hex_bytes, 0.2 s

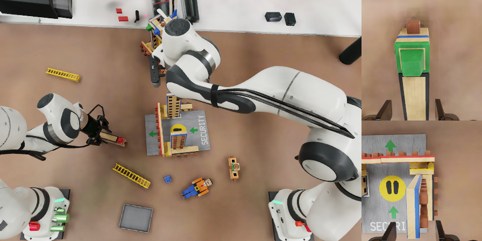R 24 845 450, 0 100 0, -11 0 99, 52. L -308 1061 313, 36 93 -10, 27 0 96, 55. Camera 1117, 4 93 35, 100 -4 0

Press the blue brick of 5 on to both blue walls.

8038028C28027F47FE6B77FD8038D3800800800605
